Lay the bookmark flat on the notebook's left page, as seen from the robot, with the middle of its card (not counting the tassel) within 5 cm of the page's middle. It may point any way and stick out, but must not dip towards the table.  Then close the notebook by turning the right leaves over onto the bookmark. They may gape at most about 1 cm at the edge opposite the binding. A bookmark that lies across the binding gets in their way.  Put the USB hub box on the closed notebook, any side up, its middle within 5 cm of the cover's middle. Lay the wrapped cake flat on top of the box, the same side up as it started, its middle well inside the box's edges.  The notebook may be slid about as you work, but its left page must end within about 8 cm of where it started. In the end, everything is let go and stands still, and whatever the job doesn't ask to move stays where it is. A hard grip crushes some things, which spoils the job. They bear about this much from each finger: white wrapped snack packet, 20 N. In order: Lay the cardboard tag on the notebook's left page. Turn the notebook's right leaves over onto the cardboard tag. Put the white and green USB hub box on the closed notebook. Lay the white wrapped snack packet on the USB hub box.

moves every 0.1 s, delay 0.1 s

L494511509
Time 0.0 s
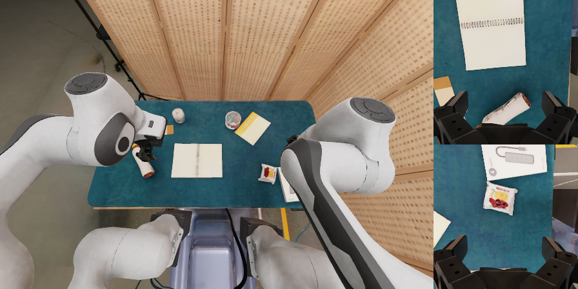C568 R563636287501600497492497400085e552549171 L436634302499600500491500400085e427549184

L489521518500498500500
L483532525
L484532521
L481537523497498501500
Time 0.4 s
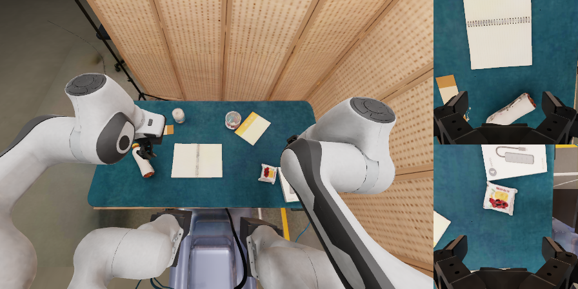C568 R563636287501600497492497400085e552549171 L434638306501600502494502400085e428547188

L480539525497498501500
L477541529498498502500
L481532523
L480532524498499502500
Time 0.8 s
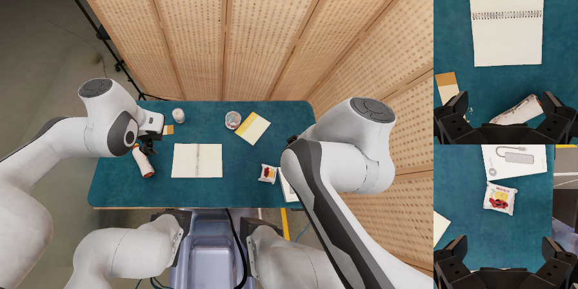C568 R563636287501600497492497400085e552549171 L430648313501600502497502400085e428544199

L479533527498499502500
L476536531
L479529525498500502500
L479532527497500502500
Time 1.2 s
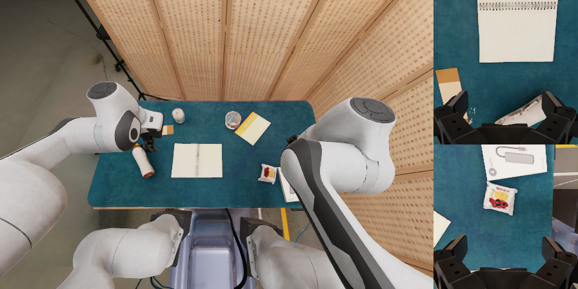C568 R563636287501600497492497400085e552549171 L426655319502600502499502400085e428542209

L478534529498499502500
L477538532498499502500
L481531525498499502500
L480534526498499502500
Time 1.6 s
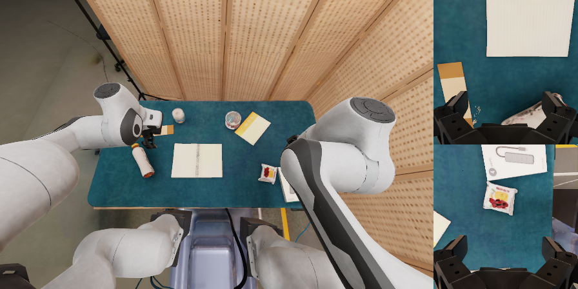C568 R563636287501600497492497400085e552549171 L421663325501600501501501400085e428542221

L480535529
L478538532499499501500
L482531525
L482534526498498500500
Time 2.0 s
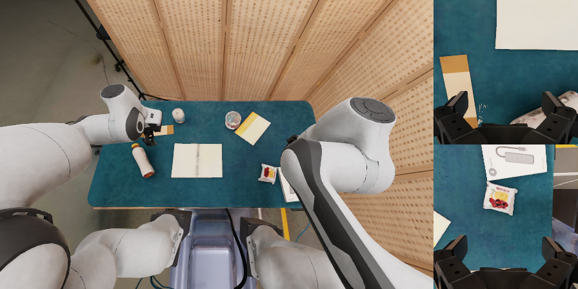C568 R563636287501600497492497400085e552549171 L416671332499600501503501400085e428543233

L483536529
L481539532499498499500
L485532526
L484535527499498499500
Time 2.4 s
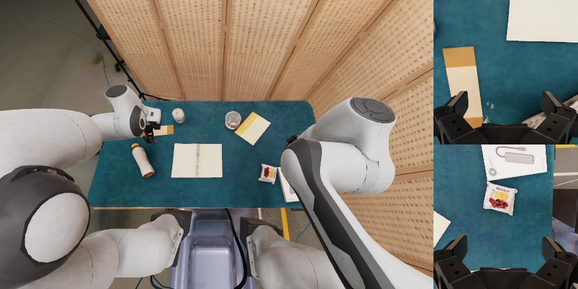C568 R563636287501600497492497400085e552549171 L411679339499600501504501400085e428546245

L484537529499497499500
L482540532499497499500
L485533526
L484536527499498499500
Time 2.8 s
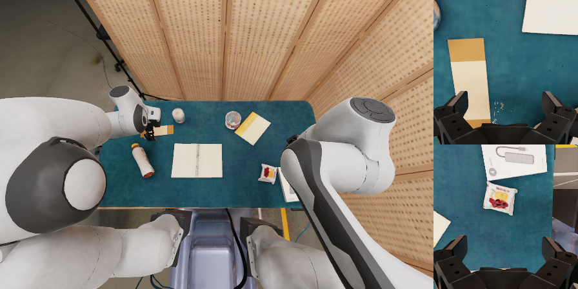C568 R563636287501600497492497400085e552549171 L407687345499600500507500400085e427551256

L485537527500498499500
L485537528500497499500
L487533524
L489531522
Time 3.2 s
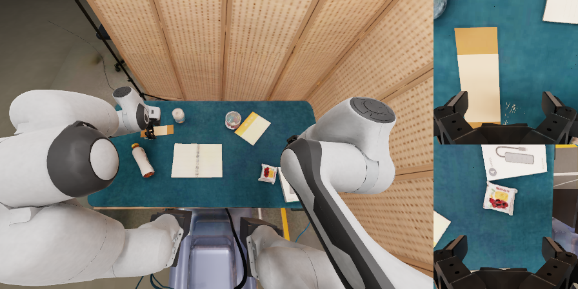C568 R563636287501600497492497400085e552549171 L403695351499600500510500400085e426556265

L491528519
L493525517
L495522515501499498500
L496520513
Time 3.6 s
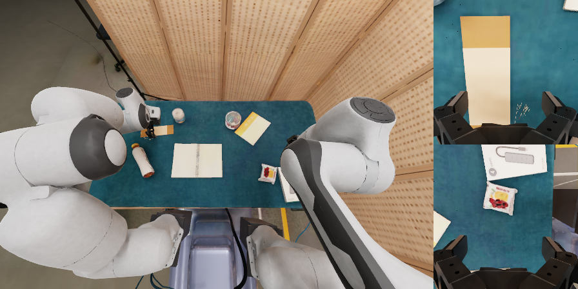C568 R563636287501600497492497400085e552549171 L400700355498600499511499401085e425560271

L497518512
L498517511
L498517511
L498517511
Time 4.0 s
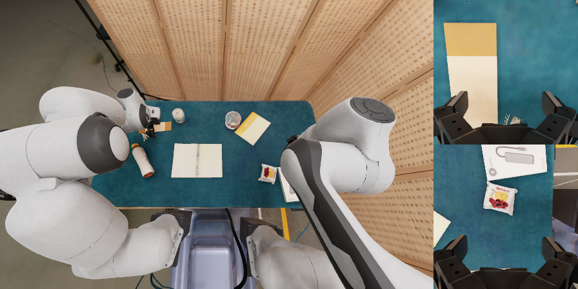C568 R563636287501600497492497400085e552549171 L399703356499600499511500401085e424563273

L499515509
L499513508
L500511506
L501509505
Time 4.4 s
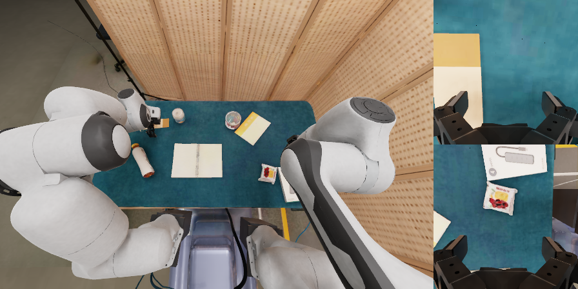C568 R563636287501600497492497400085e552549171 L398705357498600499511500401085e424564275

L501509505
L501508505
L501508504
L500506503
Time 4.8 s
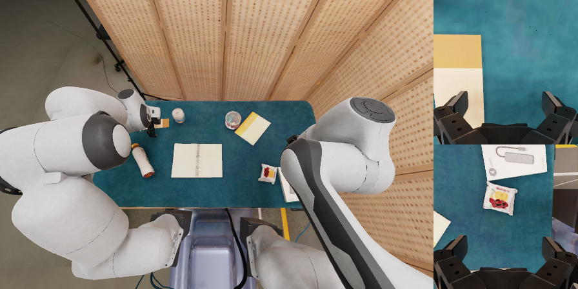C568 R563636287501600497492497400085e552549171 L399706358500600500511500401085e423565275

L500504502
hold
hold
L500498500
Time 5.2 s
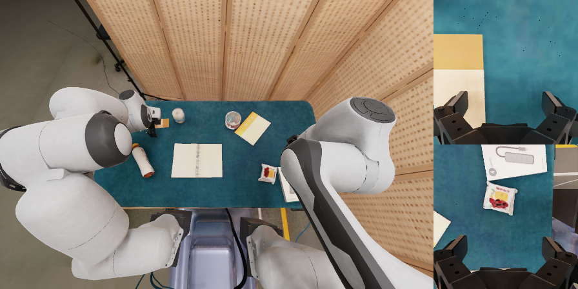C568 R563636287501600497492497400085e552549171 L399707359500600500511500401085e423566277

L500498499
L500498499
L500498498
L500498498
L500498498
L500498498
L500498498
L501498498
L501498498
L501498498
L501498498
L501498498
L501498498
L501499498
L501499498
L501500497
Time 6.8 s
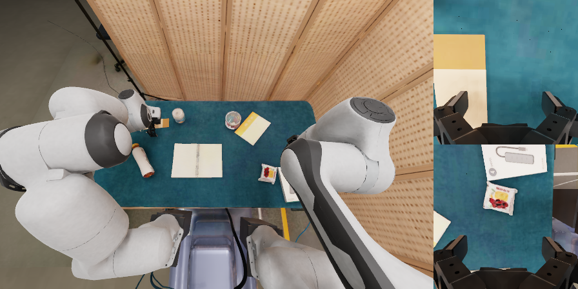C568 R563636287501600497492497400085e552549171 L399707359500600500511500401085e423566276

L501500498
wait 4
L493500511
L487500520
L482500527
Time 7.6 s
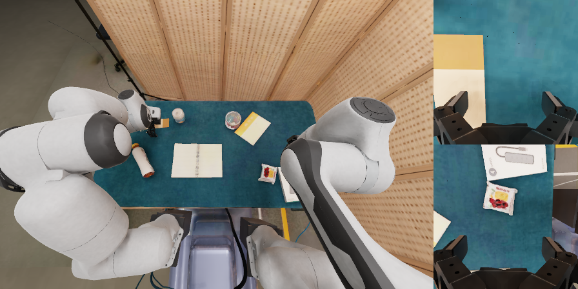C568 R563636287501600497492497400085e552549171 L399706359500600500511500401085e423566276

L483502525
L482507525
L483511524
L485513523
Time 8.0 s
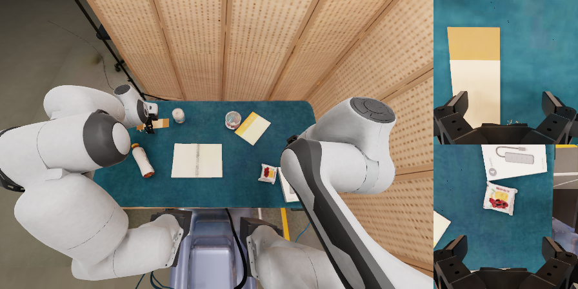C568 R563636287501600497492497400085e552549171 L395703364501600501511501401085e421567277

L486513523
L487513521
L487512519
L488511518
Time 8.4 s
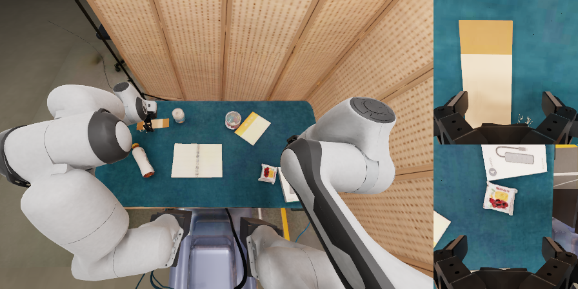C568 R563636287501600497492497400085e552549171 L393704368500600501511501401085e421569279

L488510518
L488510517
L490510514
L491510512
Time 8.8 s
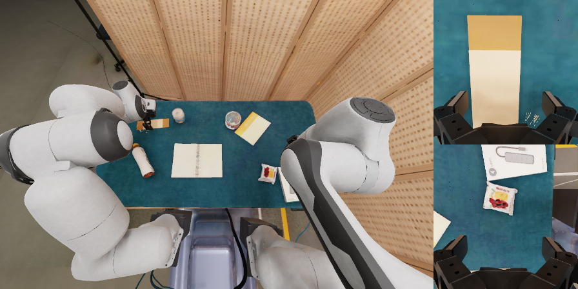C568 R563636287501600497492497400085e552549171 L391704370500600501511501401085e420571280

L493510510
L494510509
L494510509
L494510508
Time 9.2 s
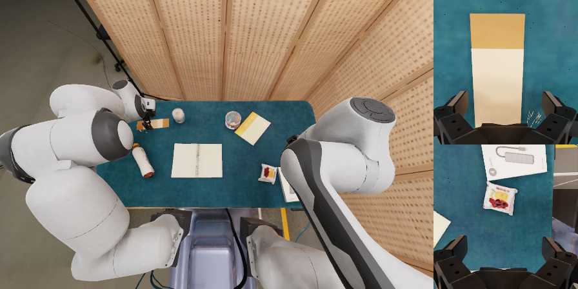C568 R563636287501600497492497400085e552549171 L391704371501600501511501401085e420572281

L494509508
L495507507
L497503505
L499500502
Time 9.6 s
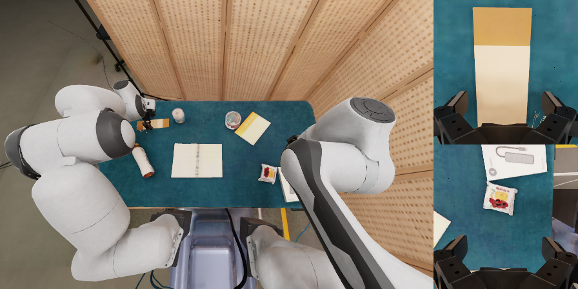C568 R563636287501600497492497400085e552549171 L389707373500600500511500401085e419574283

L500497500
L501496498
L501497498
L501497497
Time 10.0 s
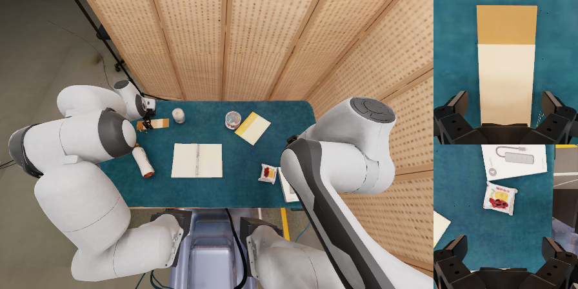C568 R563636287501600497492497400085e552549171 L389707373500600500511500401085e419575283

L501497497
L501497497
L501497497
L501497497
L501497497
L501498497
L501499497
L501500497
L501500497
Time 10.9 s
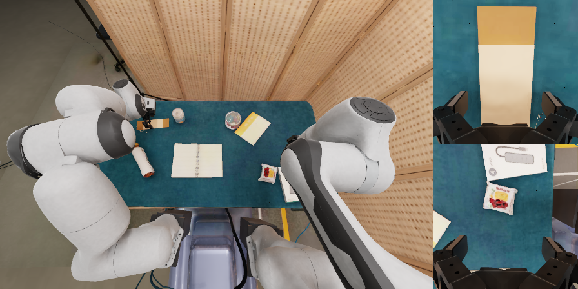C568 R563636287501600497492497400085e552549171 L389707373500600500511500401085e419574283

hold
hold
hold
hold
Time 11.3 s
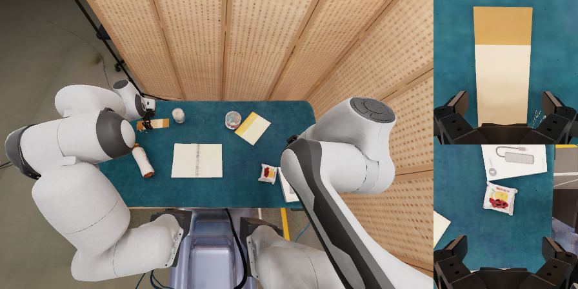C568 R563636287501600497492497400085e552549171 L390707372501600500511500401085e419574283

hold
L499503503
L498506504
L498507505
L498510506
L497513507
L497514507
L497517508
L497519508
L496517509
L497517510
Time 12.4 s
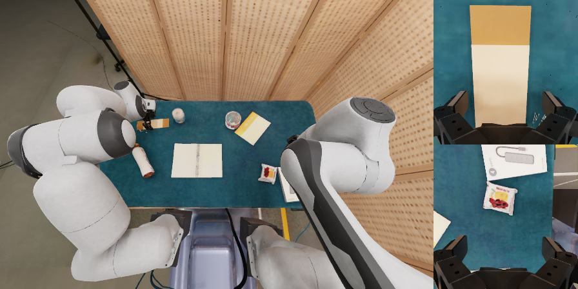C568 R563636287501600497492497400085e552549171 L390709371500600499511499401085e419575283

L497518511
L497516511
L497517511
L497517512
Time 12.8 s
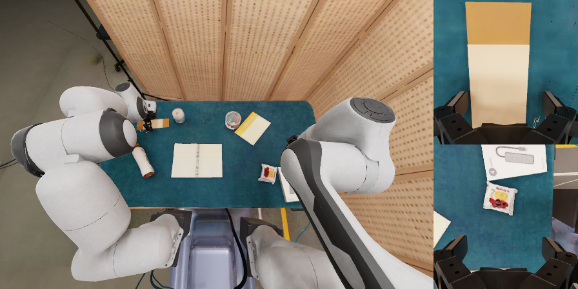C568 R563636287501600497492497400085e552549171 L389711371500600499511499401085e419576284

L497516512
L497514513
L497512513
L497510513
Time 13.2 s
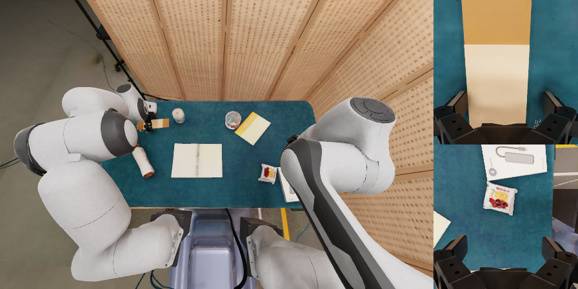C568 R563636287501600497492497400085e552549171 L389712371500600499511499401085e419577285

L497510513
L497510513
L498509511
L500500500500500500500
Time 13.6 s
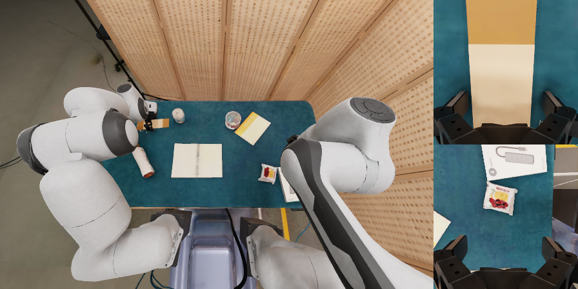C568 R563636287501600497492497400085e552549171 L389713373500600499511499401085e419577285

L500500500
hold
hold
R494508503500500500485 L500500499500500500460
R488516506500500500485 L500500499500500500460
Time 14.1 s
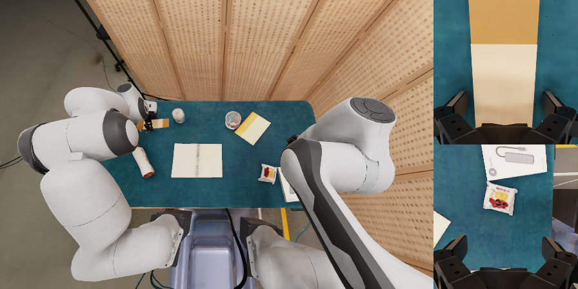C568 R563636287501600497492497400084e552549171 L389713373500600500511500401084e419578285

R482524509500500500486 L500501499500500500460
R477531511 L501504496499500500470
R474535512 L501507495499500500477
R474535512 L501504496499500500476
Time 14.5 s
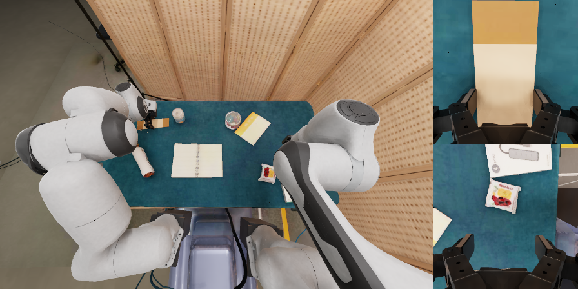C568 R559642289502600498494498400070e552548174 L389711374500600500511500401064e419577285

R474535512 L501497496499500500476
R475534512500502501500 L501490496
R475533511 L508482487499508500490
R474533511 L515474478499516500490
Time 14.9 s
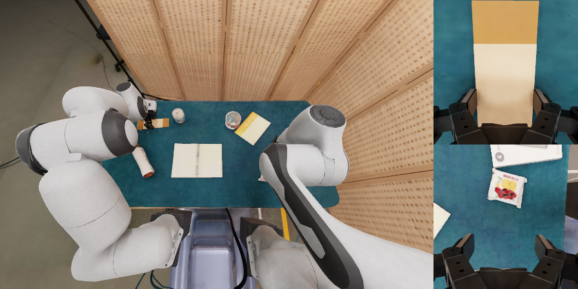C568 R553650293502600498494498400070e552545182 L389711374500600500510500400063e419576284

R474533510 L523469467499523500490
R474533510 L528465460499526501490
R474534510500501500500 L528467458500527501490
R475534510 L526471458501527501490
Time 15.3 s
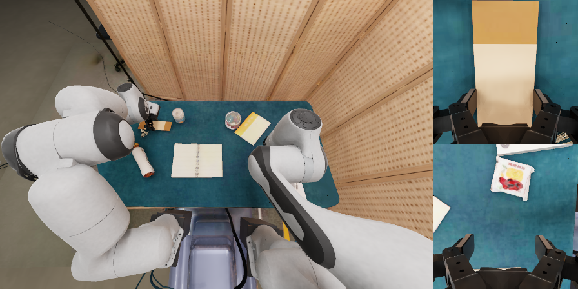C568 R547658296502600499494499400070e552543189 L397707367501600499485499401063e420570280

R475534510 L524477458501527501490
R475534510 L523481458501527501490
R475533510 L524484457501527502490
R475533511 L525486457501527502490
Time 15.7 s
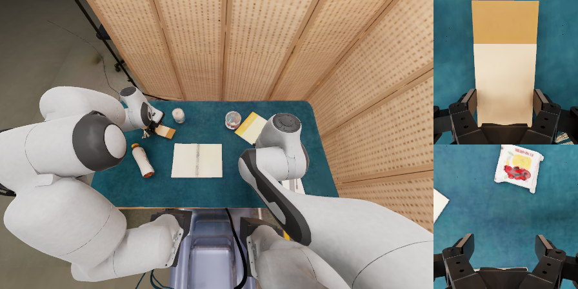C568 R541666299503600499495499400070e551542199 L405704356501600498459499409063e422563273

R474532512 L526486456502528502490
R474532513 L526486456502528501490
R474531514 L525486456502528501490
R474532515 L524486456501527501490
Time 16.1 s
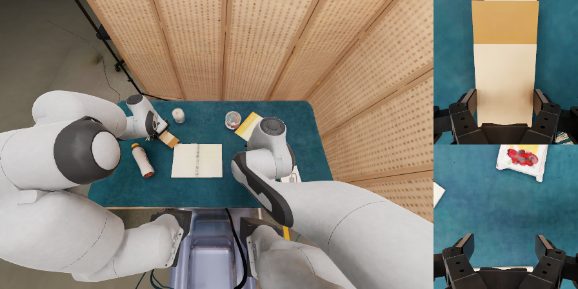C568 R535674301502600499494499400070e551542208 L414704346502600499435500424063e423558267

R475532515 L523486457502527502490
R475532516 L523487457502527502490
R476533516 L523487457502527502490
R476533516 L524487457502527502490
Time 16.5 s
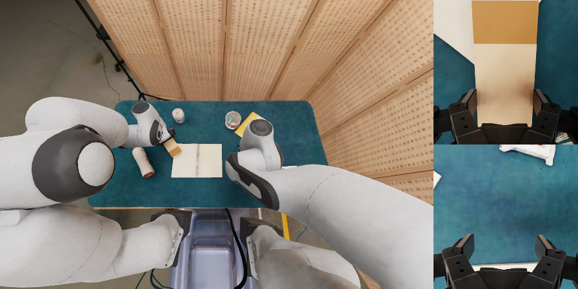C568 R528682304502600499494499400070e550543219 L423703335502600498416500445063e425554261

R476533516500501499500 L523487458502528502490
R476533515 L522488459502528502490
R475533515 L520489461502528502490
R475533515 L518490463502527501490
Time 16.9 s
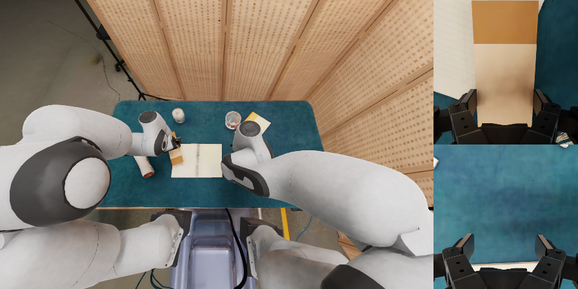C568 R523690307503600499493499400070e548546231 L432703324501600498404501471063e428551256

R475533515 L516491465502526501490
R476532515500500499500 L514492467502525502490
R480529514 L513498470502517502490
R484524512 L511502473502510502490
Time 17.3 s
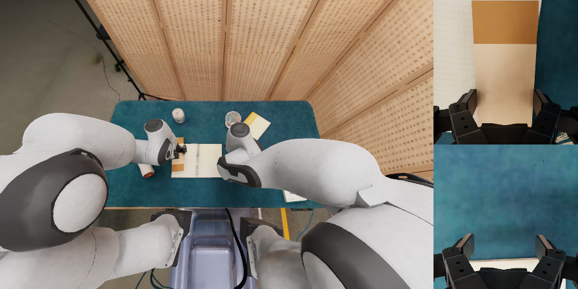C568 R516698310503600499494499400070e547550240 L439704315502600498400502495063e429549252

R489520510 L509505477502505502490
R492516509 L508506480502503502490
R494513508 L508506484
R494512508 L505506489
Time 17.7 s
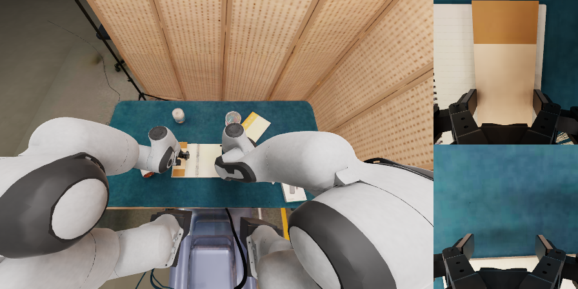C568 R513702311503600498494499400070e546552245 L442706309501600499400501501063e430549252

R493512508 L502507493
R492513508 L500508496
R492514507 L499509497
R492515507 L500510497
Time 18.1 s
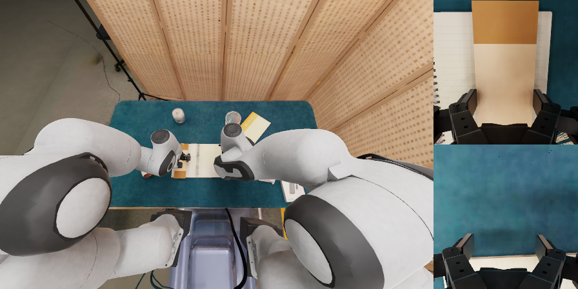C568 R512703312503600499494499400070e545554247 L443707308500600499400500501063e431549253

R493514507 L500509498
R495512506 L501507498
R496509506 L500505499
R498508505 L500503500
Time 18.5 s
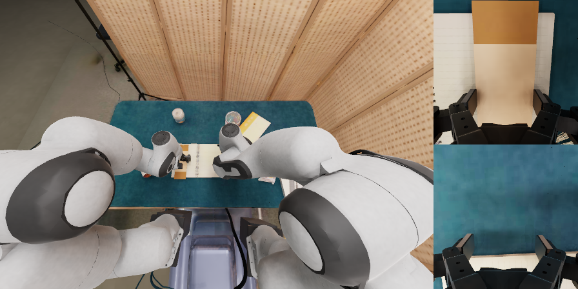C568 R510705313503600498494499400070e544555249 L443709307500600499400500501063e431550255

R498506504
R499506504
R498506504
R498506503
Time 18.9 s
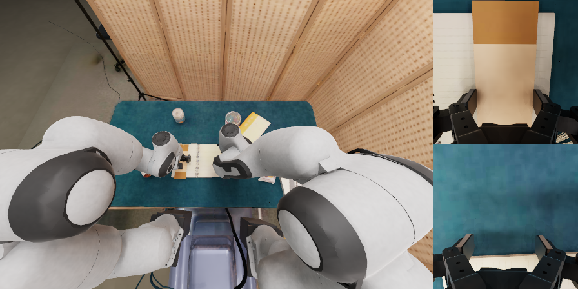C568 R510706314503600499494499400070e544556250 L443709307500600500400500501063e431550255

R498505502
R499503501
hold
hold
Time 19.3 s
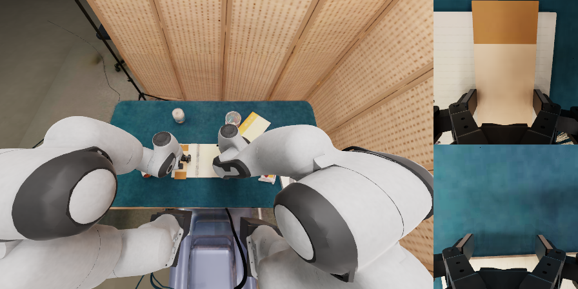C568 R510708314504600499493499400070e543556251 L443710308500600500400500500063e431550255

R501498500
R501498500
R501498499
R501498499
R501498499
R501498499
R501498499
R501498499
R501498499
R501498499
R501498499
R501498499
R501498499
R501498499
R500502500 L500500500500499500516
R500506500500499500500 L500500500500499500516
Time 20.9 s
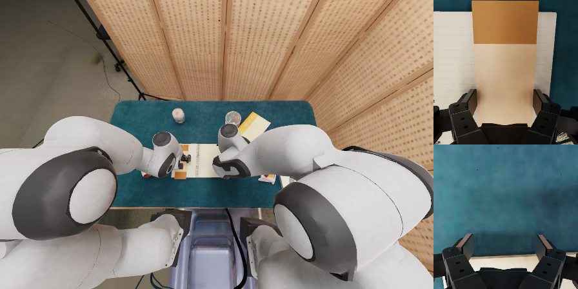C568 R510707314504600499493500400070e543557251 L443710308500600500400500500064e431550256

R500507500 L500500500500499500516
R498508500 L500497500500500500511
R496510500 L500492503
R495510500 L500489504
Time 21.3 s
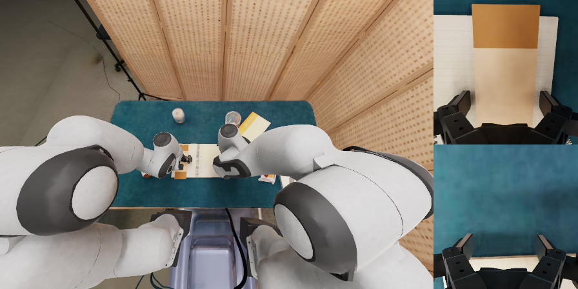C568 R510707315504600500494500400070e543557251 L443711306500600499400500499080e431551256

R493511500 L500486504
R491513500 L500483504
R491513500 L499482504
R493513500 L498482504
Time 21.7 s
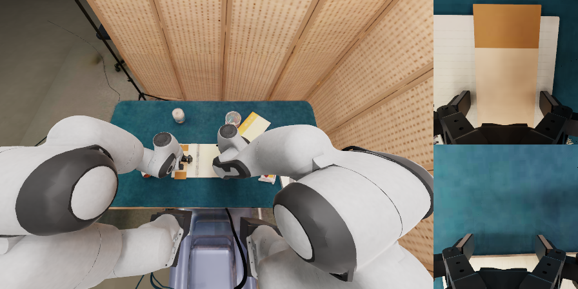C568 R509708314504600500494500400070e543557251 L443711307500600499400500499080e431551256

R494512501 L498483504
R496511502 L498483503
R496511503 L498484502
R496510503 L498484502
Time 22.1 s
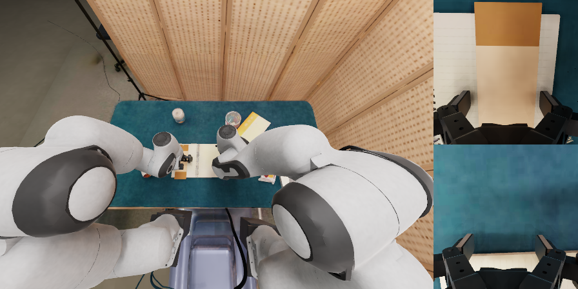C568 R508708314504600500494500400070e542557252 L444710307500600499400500499080e431550255

R496510503 L497485502
R496507503 L497487502
R497504503 L497492500
R499501502 L498496498
